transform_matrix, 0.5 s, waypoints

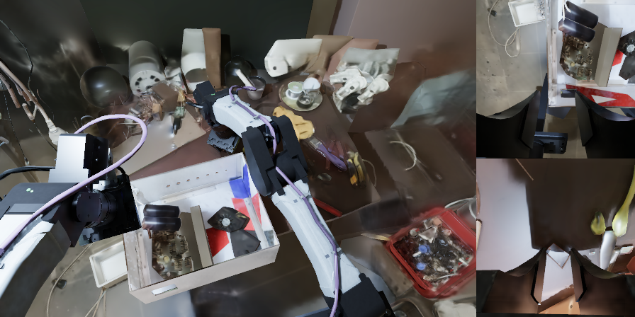R 543 -110 17, 27 -25 -93, -67 -74 1, 34. L 264 163 234, 43 2 -90, 5 -100 0, 49. Camera -10 -3 797, 54 -14 -83, -26 -97 0
right matrix: 0.693 -0.670 0.267 0.543 -0.621 -0.743 -0.250 -0.110 0.366 0.007 -0.931 0.017; gripper: 0.034
left matrix: 0.902 0.050 0.428 0.264 0.045 -0.999 0.024 0.163 0.429 -0.002 -0.903 0.234; gripper: 0.049

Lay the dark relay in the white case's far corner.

right matrix: 0.831 -0.446 0.333 0.540 -0.411 -0.895 -0.172 -0.111 0.375 0.006 -0.927 0.062; gripper: 0.023
left matrix: 0.903 0.050 0.427 0.264 0.044 -0.999 0.024 0.163 0.428 -0.003 -0.904 0.234; gripper: 0.050
